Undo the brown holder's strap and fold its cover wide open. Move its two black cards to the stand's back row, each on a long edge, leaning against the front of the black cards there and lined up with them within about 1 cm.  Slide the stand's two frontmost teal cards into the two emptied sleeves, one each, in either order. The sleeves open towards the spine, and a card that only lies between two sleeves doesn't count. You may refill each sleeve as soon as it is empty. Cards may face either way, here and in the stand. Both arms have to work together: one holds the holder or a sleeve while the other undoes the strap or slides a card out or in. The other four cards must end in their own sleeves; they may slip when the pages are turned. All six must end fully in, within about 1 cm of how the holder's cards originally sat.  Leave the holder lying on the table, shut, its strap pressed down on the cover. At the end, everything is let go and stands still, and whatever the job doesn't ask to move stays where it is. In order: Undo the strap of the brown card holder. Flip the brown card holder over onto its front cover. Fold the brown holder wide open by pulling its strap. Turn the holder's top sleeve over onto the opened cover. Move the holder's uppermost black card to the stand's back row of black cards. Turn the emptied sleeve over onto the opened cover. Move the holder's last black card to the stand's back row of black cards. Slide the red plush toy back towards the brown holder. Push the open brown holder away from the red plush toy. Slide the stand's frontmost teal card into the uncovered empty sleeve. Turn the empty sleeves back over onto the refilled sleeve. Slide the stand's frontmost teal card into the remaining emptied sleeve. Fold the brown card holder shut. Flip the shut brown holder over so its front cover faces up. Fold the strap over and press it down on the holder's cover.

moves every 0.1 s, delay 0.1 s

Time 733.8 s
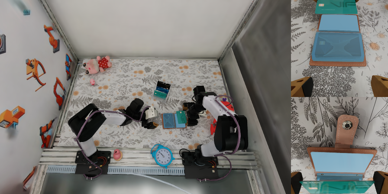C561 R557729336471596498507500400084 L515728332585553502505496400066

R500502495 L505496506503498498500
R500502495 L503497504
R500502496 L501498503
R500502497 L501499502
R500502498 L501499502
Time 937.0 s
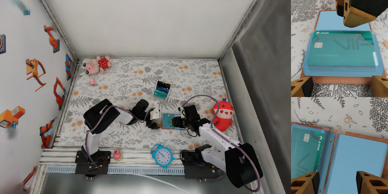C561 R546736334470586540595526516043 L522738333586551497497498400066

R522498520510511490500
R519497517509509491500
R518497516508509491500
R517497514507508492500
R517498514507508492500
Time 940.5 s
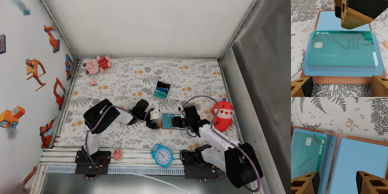C561 R544736334467585542594529516043 L522738333586551497497498400066

R505500503501502497500
R505500503501502497500
R505500503501502497500
R505500503501502497500
R504500503501502497500
R504500503501502497500
R504500503
R503500502
R503500502
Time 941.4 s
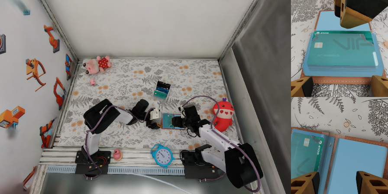C561 R545736334468585542595528515043 L522738333586551497497498400066

R503500502
R503500502
R503500502
R502500502
R502500502
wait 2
R504499504502502498500
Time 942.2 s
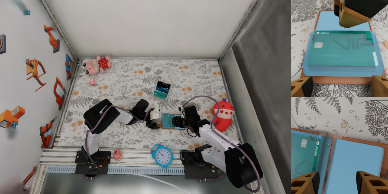C561 R546736335470585543595527515043 L522738333586551497497498400066

R508498506503503496500
R510498508503504495500
R510498508504504495500
R509497509504504495500
R508496509504504496500
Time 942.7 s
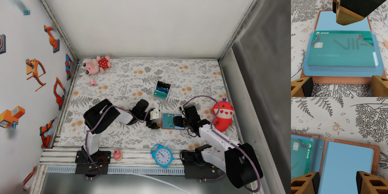C561 R549736336476586546597521512043 L522738333586551497497498400066

R508496510504504496500
R507496509504503497500
R504496508503502498500
R501495507503501499500
R500496506
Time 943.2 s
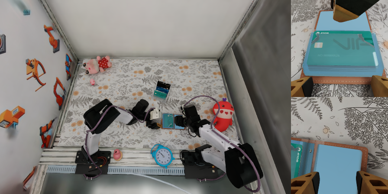C561 R551736337481586548598516509043 L522738333586551497497498400066

R499495506
R499495506
R499496506
R499496506
R499496506
R498495506
R498495506
R498496506
R499495506
R499496506
R499495506498500501500
R500494506494499500500
R501493505491498500500
R500493503488497500500
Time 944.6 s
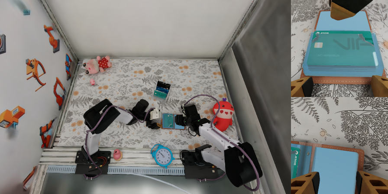C561 R552734339484587546599515507043 L522738333586551497497498400066

R500496498486496500500
R499499494484495500500
R499501493483494500500
R498503492483494500500
R497503492483494501500
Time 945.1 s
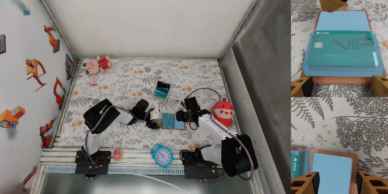C561 R553733340485593533599513506043 L522738333586551497497498400066

R497503491483495501500
R497503492483495501500
R497503492483495501500
R498503491482495502500
R498503491482496502500
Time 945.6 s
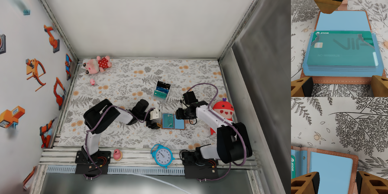C561 R553734341486597518599513507043 L522738333586551497497498400066

R498502490482496502500
R497502489482496502500
R498502488482496502500
R498502488481496502500
R498502488484497502500
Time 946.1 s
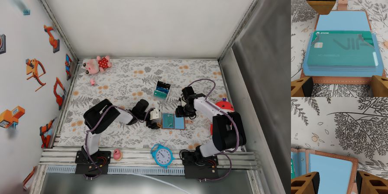C561 R553735342487599503599513507043 L522738333586551497497498400066

R498501487488497503500
R498500486491498503500
R498500488492498503500
R498500490493499503500
R498500490493499503500
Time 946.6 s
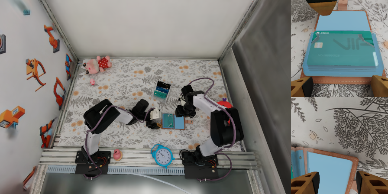C561 R554735341488599498599513508043 L522738333586551497497498400066

R497500491493499503500
R497500491493499503500
R497500491493499503500
R497500491493499503500
R497500492494499504500
R497500492494499504500
R497500492494499504500
R497500492494499503500
R497500492494499503500
R498500493494499503500
R498500494495499503500
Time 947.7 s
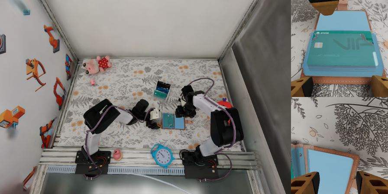C561 R553735340487599497599514508043 L522738333586551497497498400066

R498500494495499502500
R498501494495499502500
R498501495495499502500
R498500495495499502500
R497500495495500502500
R498500495496500502500
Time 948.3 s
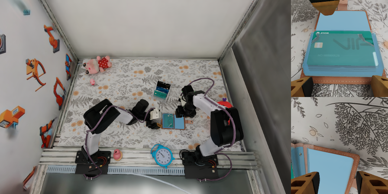C561 R553735340486599496599514509043 L522738333586551497497498400066

R498500494496500502500
R498501494496500502500
R498501494496500502500
R498501494496500502500
R498501494496500502500
R498501494496500502500
R498501495496500502500
R499501495496500501500
R500500497
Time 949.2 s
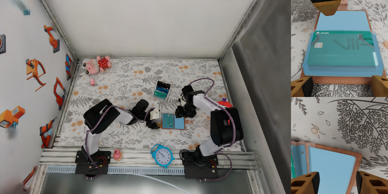C561 R553735339485599494598516508043 L522738333586551497497498400066

R500501499
R499503501
R499505501
R499506501
R499504502
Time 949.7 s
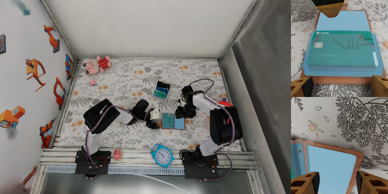C561 R553736338485598492598516507043 L522738333586551497497498400066

R499504502
R499503502
R499503502
R499503502
R499503502
R499503502
R499503502
R499503501
R500502500
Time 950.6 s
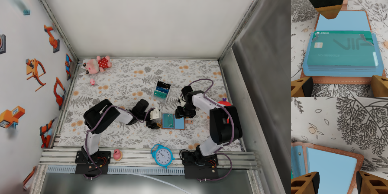C561 R553736339485598492598516508043 L522738333586551497497498400066

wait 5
R500501498
R500501498
hold
hold
hold
R500501499
R500502500
R500502500
R500503500
R500503500
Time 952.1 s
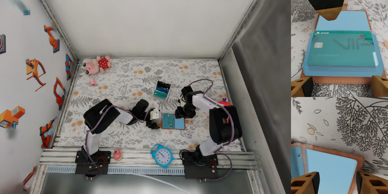C561 R553737339484598492598516508043 L522738333586551497497498400066

R500503500
R500502500
hold
hold
hold
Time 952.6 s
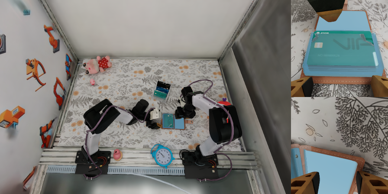C561 R553738339484598492598516508043 L522738333586551497497498400066

R498501500
R496501500
R494500500
R493500500
R494500501
R494500501
R494500501
R494500501
R494500501
R495500501
R495500501
R495500501
R495500501
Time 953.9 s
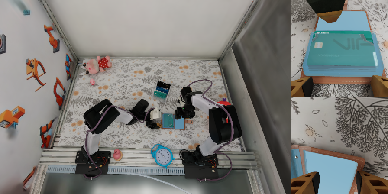C561 R553738339486599493599515507043 L522738333586551497497498400066

R495500501
R495500501
R496500501
R496500501
R495499501
R496500501
R496499501
R496498501
R496498501
R496497501
R496497501
R497496501
R497496501
R497497501
R497497501
R496496501
R496497500
R497497501
R497497501
R497497501
R496497501
R497497501
R497497501
R497497500
R497497501
R497496501
R497496500
R497495501
R497495501
R497494501
R497494501
R497493501
R497493501
R497492500
R497491500
R497490500
R497489501
